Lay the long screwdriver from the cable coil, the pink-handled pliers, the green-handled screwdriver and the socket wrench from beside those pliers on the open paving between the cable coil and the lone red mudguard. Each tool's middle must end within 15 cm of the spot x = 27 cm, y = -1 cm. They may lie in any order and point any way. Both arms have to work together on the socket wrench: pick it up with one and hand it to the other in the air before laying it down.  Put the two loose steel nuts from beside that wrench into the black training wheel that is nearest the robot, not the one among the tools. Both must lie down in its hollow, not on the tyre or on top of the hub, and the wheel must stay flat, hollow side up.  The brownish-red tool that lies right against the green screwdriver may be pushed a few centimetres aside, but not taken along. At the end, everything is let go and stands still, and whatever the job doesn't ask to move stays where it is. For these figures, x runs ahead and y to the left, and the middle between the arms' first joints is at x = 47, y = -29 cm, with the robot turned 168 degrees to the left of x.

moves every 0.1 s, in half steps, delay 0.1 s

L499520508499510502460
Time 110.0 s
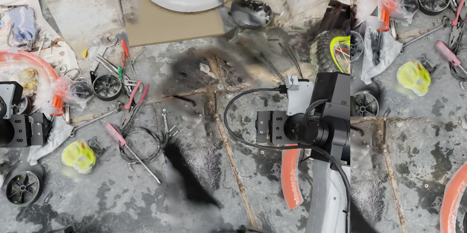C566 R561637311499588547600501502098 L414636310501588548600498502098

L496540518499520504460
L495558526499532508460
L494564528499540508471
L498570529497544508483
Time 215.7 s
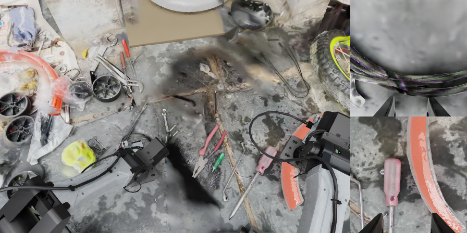C566 R584672301518594528584500446042 L472712296497599512596500529029

L509500539
L509500533
L510500531
L509500533
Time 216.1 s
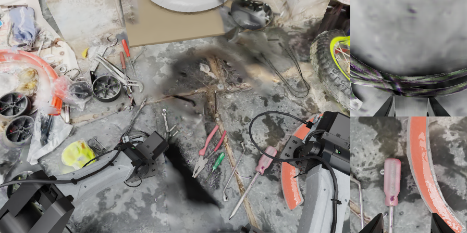C566 R584672301518594528584500446042 L472712299497599511596500529029

L508500537
L507500539
L508500532
L508500526
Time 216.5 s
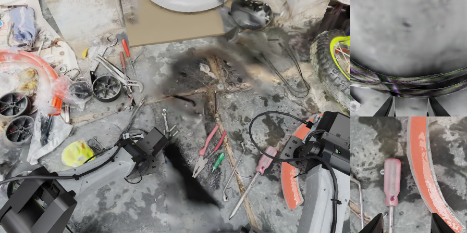C566 R584672301518594528584500446042 L473712301497599511596499528029

L509500522
L507500522
L504502518
L502502511
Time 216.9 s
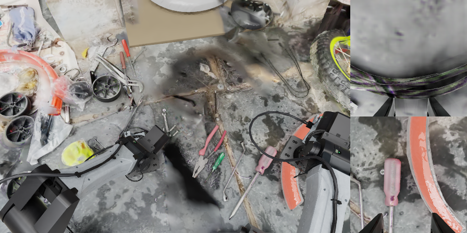C566 R584672301518594528584500446042 L473712303498599512596499528029

L500502506
L501502504
hold
hold
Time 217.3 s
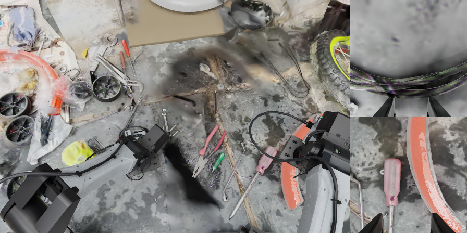C566 R584672301518594528584500446042 L474712304498599513596499528029

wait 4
L502480488
L504460476
L508434473
L520408475505498493500
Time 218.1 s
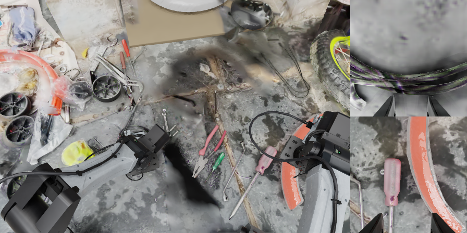C566 R584672301518594528584500446042 L472712303495599511596502528029

L527388484508498488500
L526386486508496488500
L521396484508496490500
L519404483508496490500
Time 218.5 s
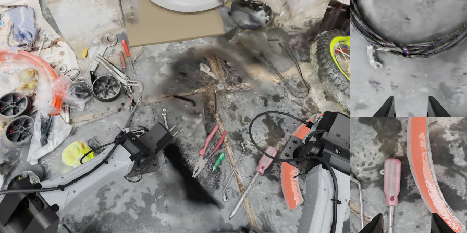C566 R584672301518594528584500446042 L473697300493599511596504527029

L515432486506498489500
L514454490506498489500
L508472488503498492500
L508474488503498492500
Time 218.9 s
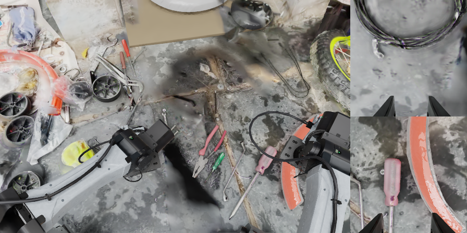C566 R584672301518594528584500446042 L475690299494599512596502527029

L508474488503498492500
L508474490503498492500
L509478493503498492500
L506486496502498494500
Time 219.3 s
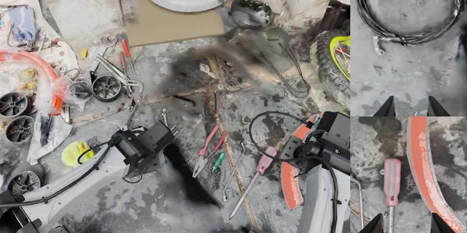C566 R584672301518594528584500446042 L475688298495599513596501528029

L504496495
L502500494
L501500496
hold
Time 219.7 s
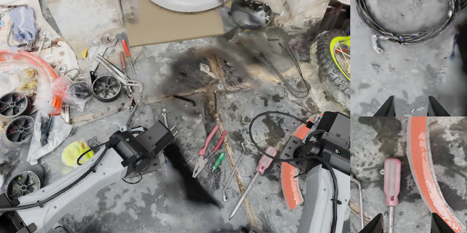C566 R584672301518594528584500446042 L475687298497599514596499529029

hold
hold
hold
hold
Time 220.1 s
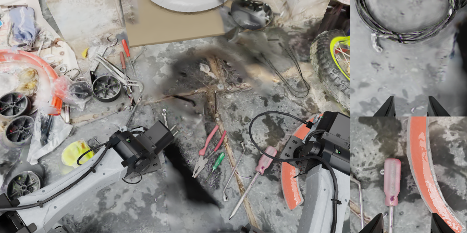C566 R584672301518594528584500446042 L476687298497599514596499529029

hold
hold
hold
hold
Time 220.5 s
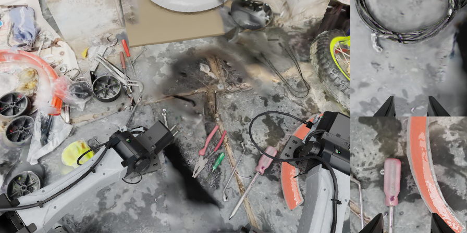C566 R584672301518594528584500446042 L476687298497599514596499529029

hold
hold
hold
hold
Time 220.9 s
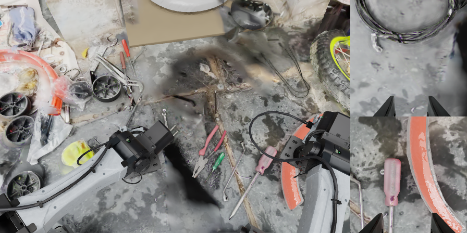C566 R584672301518594528584500446042 L476687298497599514596499529029

hold
hold
hold
hold
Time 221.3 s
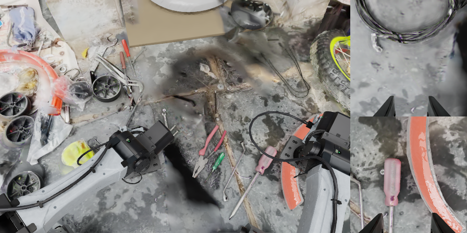C566 R584672301518594528584500446042 L476687298497599514596499529029

done
